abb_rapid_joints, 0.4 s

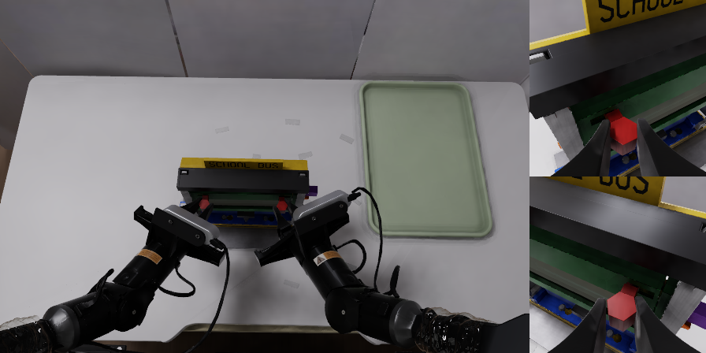R joints 63 88 -32 60 -37 -37, 270 -34 183, 79 42 -45, 47 -88 -1, 17. L joints -50 76 -19 -40 -31 25, 268 106 183, 79 -43 -45, -47 -88 2, 17. Camera 32 2 929, 37 0 -93, 2 -100 1
T_ROB_R: MoveAbsJ [63.0,88.3,-32.0,59.8,-37.0,-37.3], vmax, fine, tool0;
T_ROB_R: g_MoveTo 17.5;
T_ROB_L: MoveAbsJ [-49.7,76.4,-18.9,-39.8,-31.4,24.9], vmax, fine, tool0;
T_ROB_L: g_MoveTo 16.7;

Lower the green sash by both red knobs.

T_ROB_R: MoveAbsJ [63.5,87.5,-30.8,59.5,-38.2,-37.1], vmax, fine, tool0;
T_ROB_R: g_MoveTo 0.0;
T_ROB_L: MoveAbsJ [-48.5,75.2,-17.8,-37.0,-30.7,24.1], vmax, fine, tool0;
T_ROB_L: g_MoveTo 0.0;
